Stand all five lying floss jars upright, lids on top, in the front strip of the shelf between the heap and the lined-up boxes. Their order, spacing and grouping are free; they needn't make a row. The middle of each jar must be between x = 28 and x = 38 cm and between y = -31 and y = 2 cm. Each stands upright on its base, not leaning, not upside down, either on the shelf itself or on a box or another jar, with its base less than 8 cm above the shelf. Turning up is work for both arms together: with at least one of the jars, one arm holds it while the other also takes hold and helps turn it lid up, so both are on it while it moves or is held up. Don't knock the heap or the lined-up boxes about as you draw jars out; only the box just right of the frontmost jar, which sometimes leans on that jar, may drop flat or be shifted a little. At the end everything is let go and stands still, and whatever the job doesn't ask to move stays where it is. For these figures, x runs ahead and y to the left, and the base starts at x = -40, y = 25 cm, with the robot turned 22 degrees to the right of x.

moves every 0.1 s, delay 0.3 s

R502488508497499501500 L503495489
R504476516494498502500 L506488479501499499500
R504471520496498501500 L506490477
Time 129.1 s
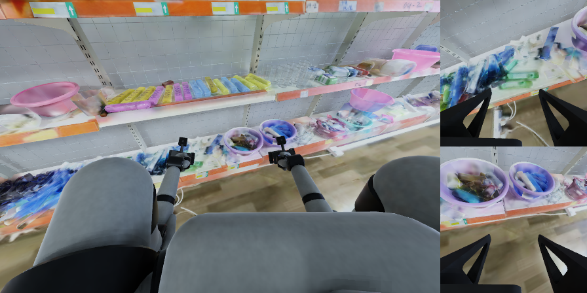C547 R589654383514566574597477502090e578599267 L449656381489568573598518499089e459601264

R504469521497498501500 L505494472500499499500
R504475515494498502500 L506490468500499498500
R504481511495498501500 L505490473e508508472
R505473515496497501500 L504491474e510507473
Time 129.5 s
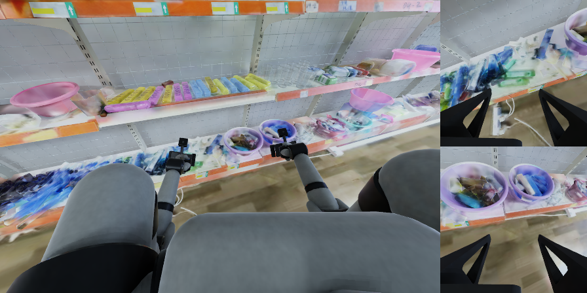C547 R590645389512571570597478506090e580595273 L451652375490567574599517499089e458603257

R506473513493497502500 L503488471500499499500
R507475512494498501500 L506487476
R505468515495497501500 L507482476
R505467512492496501500 L509474474500500499500
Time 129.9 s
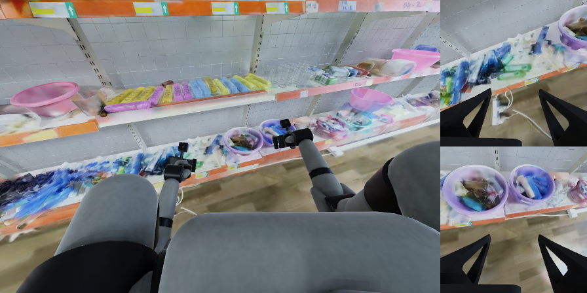C547 R593636393508577564598481510090e583588281 L455648364491567573599515498089e459605247

R510461511491496501500 L511463477501501498500
R513452513492496500500 L511463480
R513450509492496500495 L510461485501501499500e493498495
R513450505492496500495 L510458489
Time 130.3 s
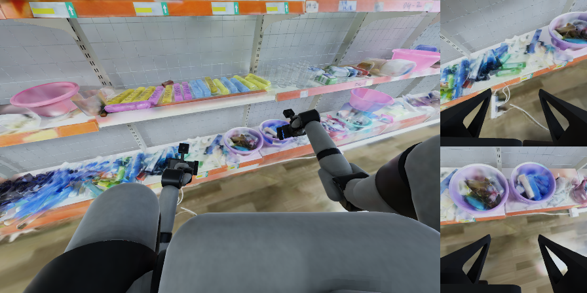C547 R595625398504583555598485516090e587577290 L460639355494567574599513497089e460606238

R511445503494497500500 L510459494500502499500
R506462501 L501469497
R503455502 L500465505502501501500
R501475498 L501474498502499501500
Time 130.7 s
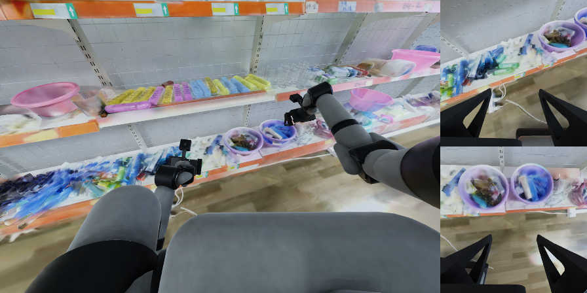C547 R600607400500589545597488523084e591558298 L466627347499569572599509494089e455603235

R502464497498499500500 L505469500501500499500
R501471500 L503473496501499500500
R502458500498499500500 L505468500501500500500
R502471500 L503473497
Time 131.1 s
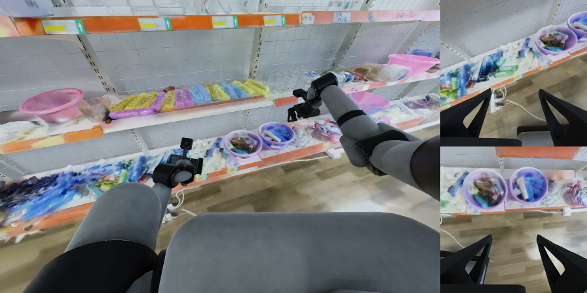C546 R595607399501590544597488522084e585558297 L461629347500568573599509491089e442606235

R502458500 L503468500501500500500
R502470500 L501473497
R502460499498499500500e502455502 L505469500501500500500
R500471500e500460502 L501474497
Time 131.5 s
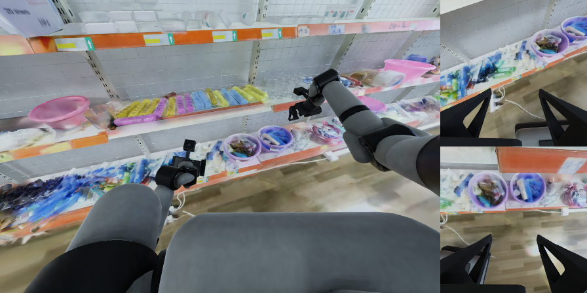C548 R603607398501591542597489522084e591556298 L470633347504568573599508488089e447608236

R502457501 L504468500501500500500
R503471500 L501473497501499501500
R505462498498499499500 L505468500501500500500
R501473499 L501473498502499501500
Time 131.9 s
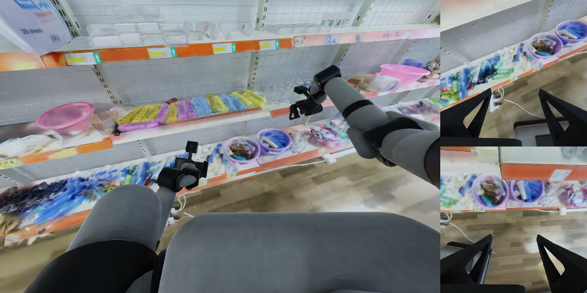C546 R600601400499592540596490525084e590549301 L471630346505568573599507487089e447604235

R502458500499499499500 L505468501501500500500
R503470500 L501474498501499501500
R505458498498499499500 L505469500501500500500
R503472498 L501472499502498501500
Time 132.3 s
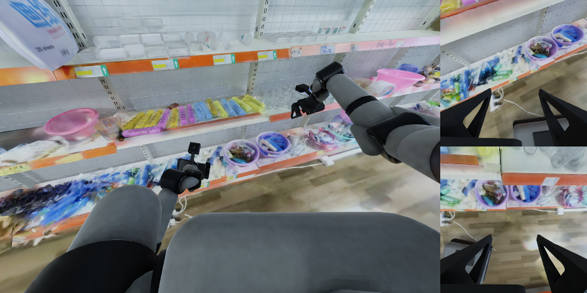C546 R602599401499592538596490526084e592546302 L476631346506568573599506486089e449604236

R504458499499499500500 L505468501501499500495
R503470499 L501473498501498500495
R505458498498499499500 L506468502501500499500
R504471498e499462501 L502473499
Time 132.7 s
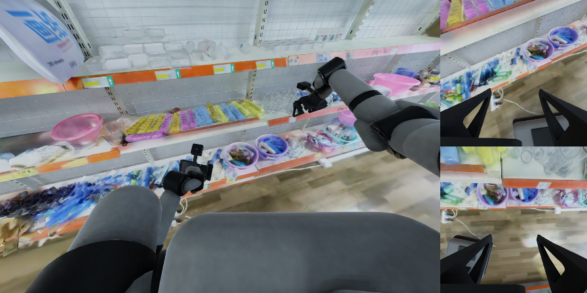C547 R601601395499593537596490528084e590548297 L476636340507568573599507485089e448609229

R504459498499499500500 L506468502
R502471499 L501474500
R504462497498499500500 L506470502501499499500
R502475497 L501475499
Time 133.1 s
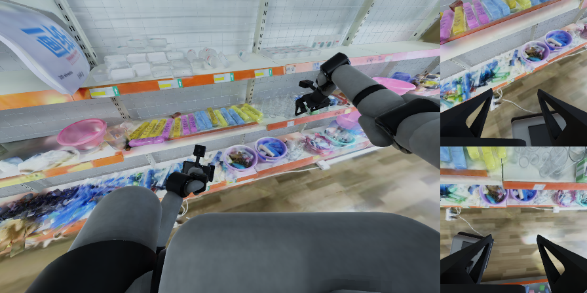C547 R605598398499594534595491529084e593543302 L482636343508568573599505484084e452608233

R504461496498498499496 L505468502502499500500
R503471498 L501473500
R506457497499499499500 L505468502502499499500
R505471497 L502473500
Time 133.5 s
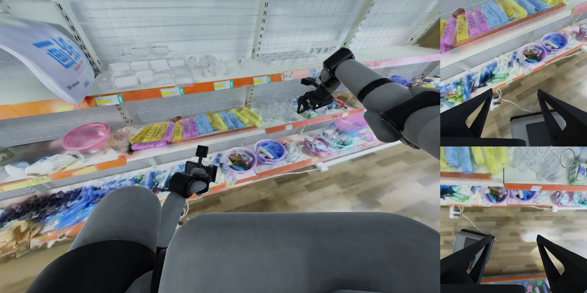C546 R603590395498595532595492530084e590534299 L482632341510568573598505483084e450604231

R507459494498499499500e500456497 L506468502
R504472496e500465498 L502474500
R504457497499498500500 L506468503501499499500
R504469498 L501474500
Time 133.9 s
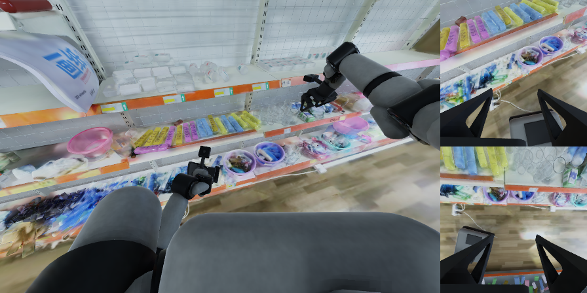C547 R605585399498595530594492532080e592530304 L486631346511567573598504482084e452603236

R505458494498498500500 L506468503
R504472495 L502475500
R507461493498498499500 L507467503502499499500
R505472495 L500472502
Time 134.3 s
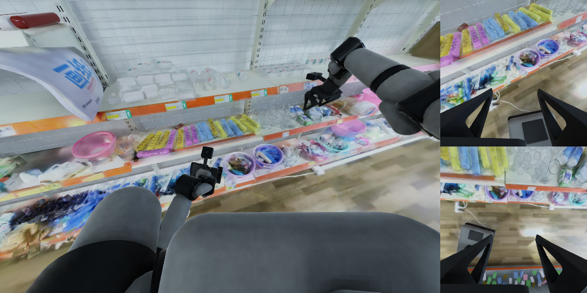C547 R608586391498596528594493533080e593531297 L489635339512567573598503481084e455608229

R505459493499498499500 L506466504502499500500
R503472495 L503472502
R504460492498498500500 L507466504502499499500
R502472495e500468496 L501473502
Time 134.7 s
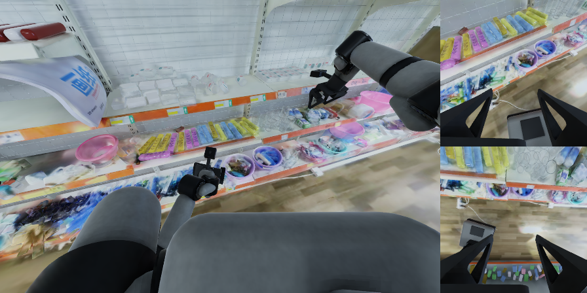C547 R609582393498597525593493535080e592527300 L491635343513567573598502481084e456609234

R505460490499498499500 L508466503503500499500
R506472491 L504473502
R509462486498498499500 L509468502502501499500
R508456478496496500500e509456483 L515463503504502500500
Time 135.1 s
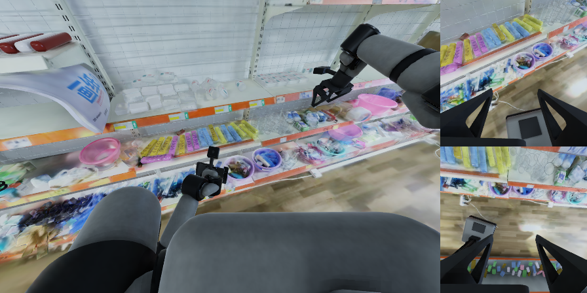C547 R611577387497597523593494537080e594522296 L496632341515566573598501479084e457608233

R510447472496495499500 L523454503506504499500
R513447470499495499500 L527457504507506498500
R513458466499495499500 L529461506508508498500
R510474465498496500495 L530472506508509499500
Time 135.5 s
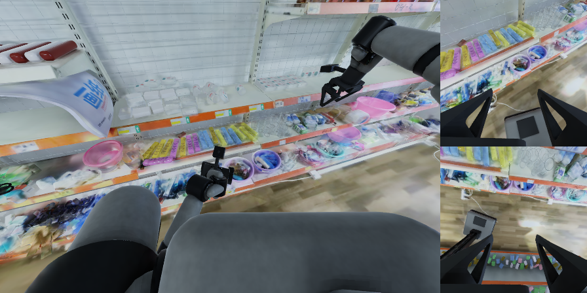C547 R611572378497598519592495539080e594517289 L499630338520565573597500474084e454607232

R508481466498497500495 L528481506509509499500
R504486477499497500500 L520488505506506499500e508500501
R503485477501497500500 L519494504505507499500e512501497
R501486471501496500500 L525494503506508497500
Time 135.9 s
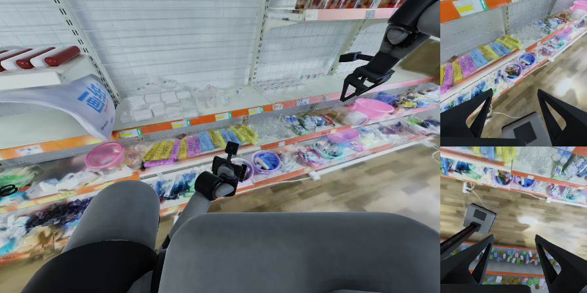C546 R619560367497599517589495545077e605508278 L517621341532557576592499462084e458607238

R503488474500497500500 L523496502505507497500
R504485474503498500500 L521497503505507498500
R497486470504497501500 L524491506507508498500e507500505
R497489473503497500500 L522494504505507498500e509500502
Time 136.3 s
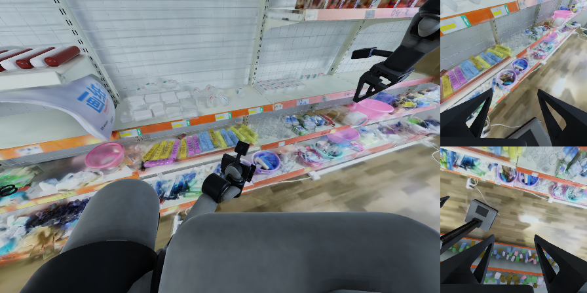C546 R620554357495599516587496549075e609503267 L527620341542551575587500451084e459607239

R493491477507499501500 L523494503505507497500
R480494478510498503500 L527492503506508496500
R481494481509498503500 L522494503505507498500
R481496496510500503500 L521492504506507497500
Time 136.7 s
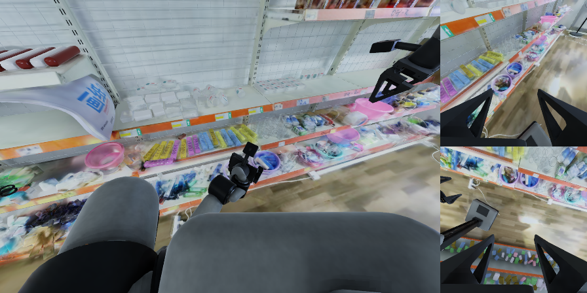C546 R619549347493598520586496551075e612500256 L535619341550546573582502442084e460607241

R472501507511501505500 L527491502507509496500
R470505508509500505500 L524494501505508497500
R474506512507500505500 L523492500505507497495
R476506518508501505500 L526490499506508496495
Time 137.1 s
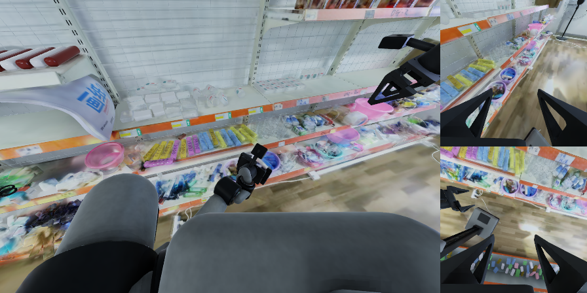C546 R610547342487593535586493550075e613499243 L547619340562539568573502432084e460607244

R477506517507501504500 L524492498504508496500
R475511518505501504500 L524493497504508496500
R472510522506500505500 L530490493506509495500
R477508518504499504500 L525492493505507497500
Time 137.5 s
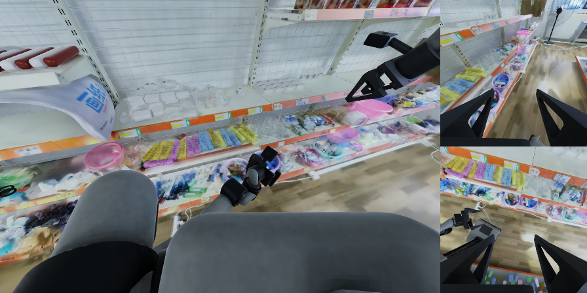C546 R599548347480587546587494549075e613499243 L557618337572533561565502424079e462607248

R480509517503500504500 L522492495504507497500
R480507520505501504500 L523490494504508496500
R480509521504501504500 L524491493504508496500
R489508511501501503500 L514493498503504497500
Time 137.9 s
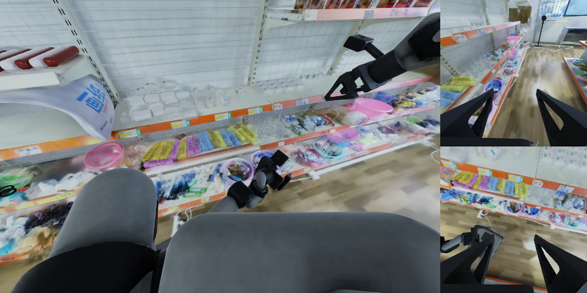C546 R590550353476582551587496548075e613500247 L566618333579527554556502417079e463607250

R493506510501501502496 L511493500503502498500
R493504511502501502500 L512492499503503498500
R492505511502501502500 L513492497503504497500
R492505509 L510493500503503498500
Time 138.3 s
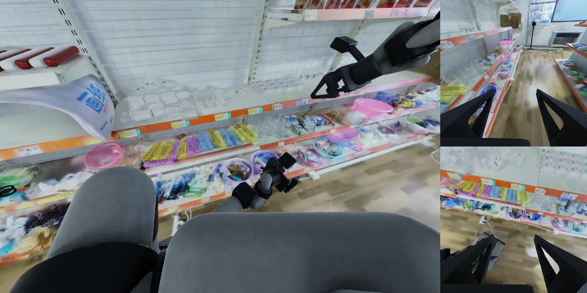C546 R583552360472578556588498547074e613502253 L574617330585522547548503412079e465607252

R495504508502501501500 L509494501502502498500
R495503508 L508493501502502498500
R495503507501500501500 L507493501502502498500
R494504507 L508493500502502498500
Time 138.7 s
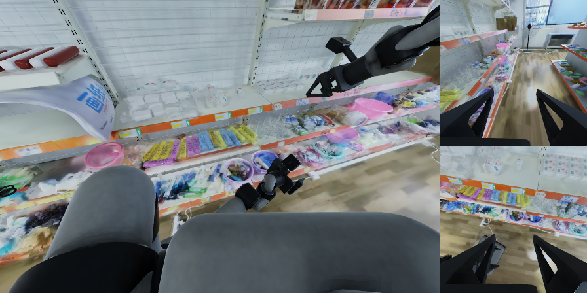C546 R580553363470576558589499546071e613503255 L579616328588520543543503410079e467607253

R495503506501500501500 L507493501
R497502504 L504493502
R499501503 L502494504
R500502502 L501494504
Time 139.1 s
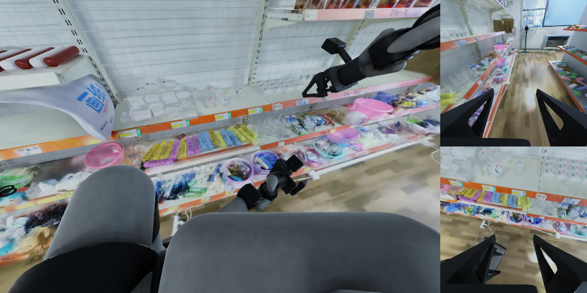C546 R578554365469575558588500547071e613503257 L581616326590518540541503409079e468607254

R500502502 L501494504
R500501502 L501494504
R500501502 L500494504
L500495504
L500497503
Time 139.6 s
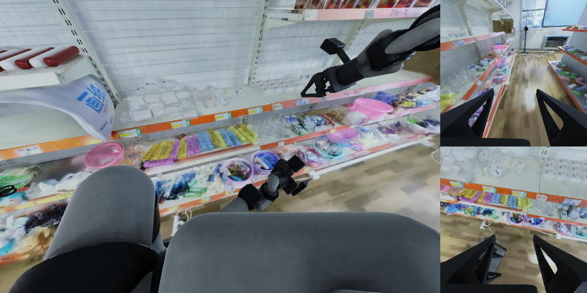C546 R578554366469575559588500547071e613504258 L582616326590518540540503409079e468607254

L500498501
hold
hold
hold
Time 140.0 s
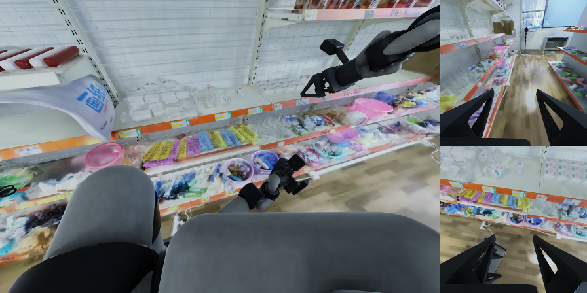C546 R578555366469575559589500546071e613504258 L582614327590516541541504409079e469607254

B504502501
B509504502
B513505502
B517507501
B518507502
B518507502
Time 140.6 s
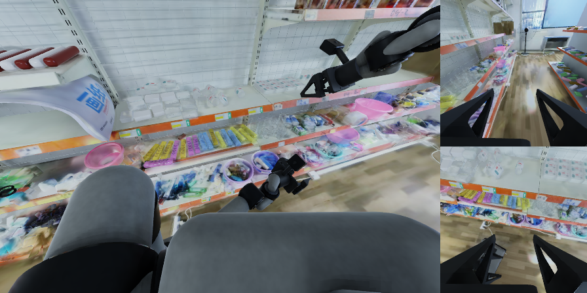C546 R578555367469574559589500546071e613504259 L582614327590516541541504409079e469607255

B519507502
B518507502
B519508502
B518508502
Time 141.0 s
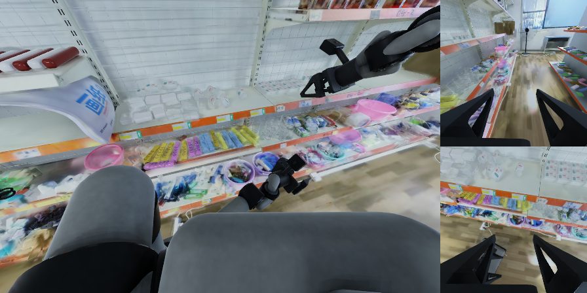C546 R577559364470574559589500545071e611509255 L581619324590516540540504408079e467612253

B518508502
B518507502
B518507502
B519507502
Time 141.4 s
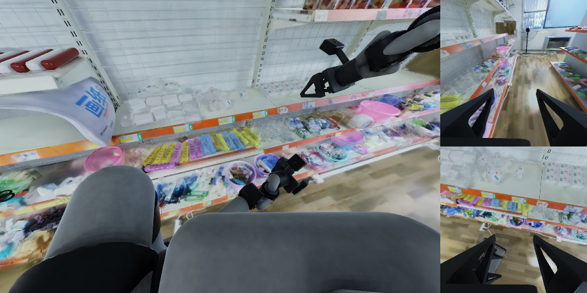C547 R576556365469574559589500546071e611505256 L581615325590516541540504409079e467608253

B519507502
B519508502
B519508502
B518508502
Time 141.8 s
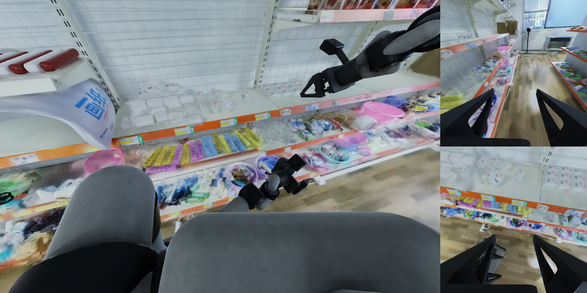C547 R575557369469574559589500546071e610506261 L580616330590516540540504409079e466609258

B518507502
B518507502
B518507502
B518507502
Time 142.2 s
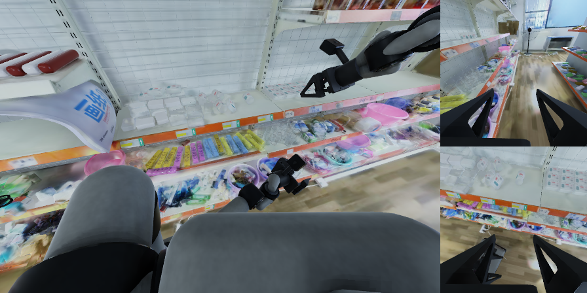C546 R580555365469574559589500546071e614505257 L584615326590516540540504408079e470608254

B518507502
B518507502
B519508502
B519508501
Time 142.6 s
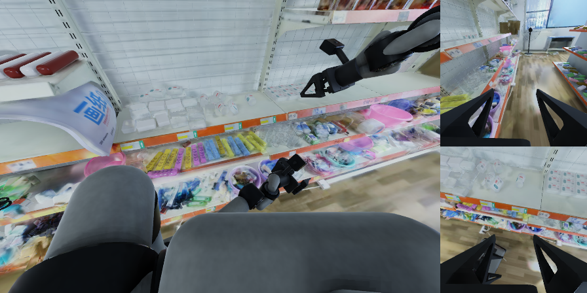C547 R573552368470574560589500545071e607502259 L577612328590516540539504408079e462605257

B519508502
B519507502
B518507502
B518507502
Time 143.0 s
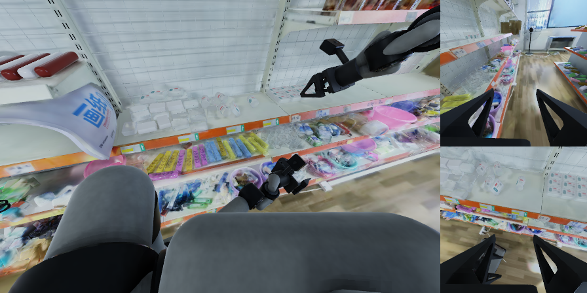C546 R571555365469574559589500547071e606504257 L575615325590516541541504409079e462607253

B518507502
B518508502
B518508502
B518508502
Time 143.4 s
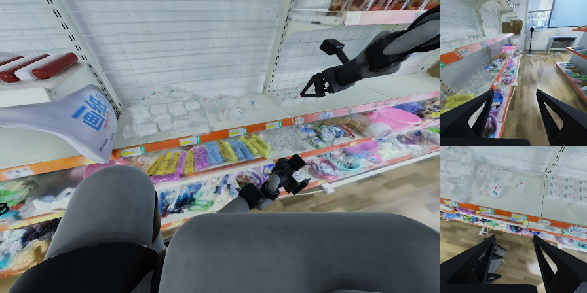C546 R575554365469574559589500546071e610503257 L580613326590516540540504409079e466606254

B518507502
B519507502
B519507502
B519507502
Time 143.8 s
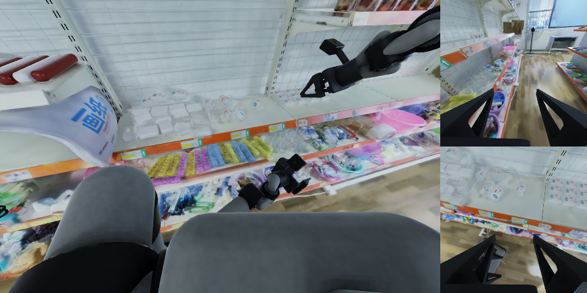C547 R578554369469574559589500546071e613504260 L582614329590516540540504409079e468606257

B518507502
B518507502
B518507502
B518508502
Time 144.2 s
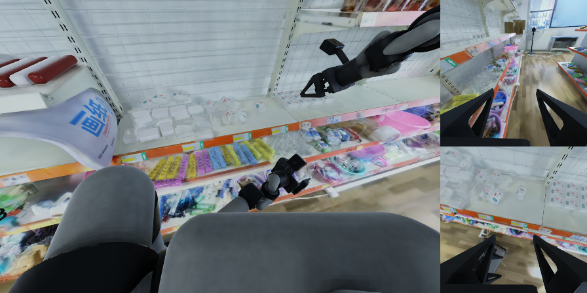C546 R574556366469574559589500546071e608505258 L578616326590516540540504409079e464608254

B518508502
B519508502
B519507502
B519507502
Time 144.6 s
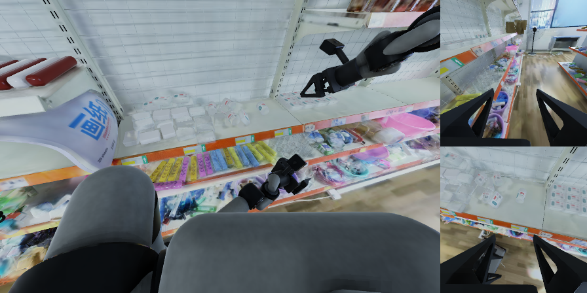C546 R576555369469574559589500546071e611504261 L581615330590516541541504409079e467607257

B518507502
B518507502
B518507502
B518507502
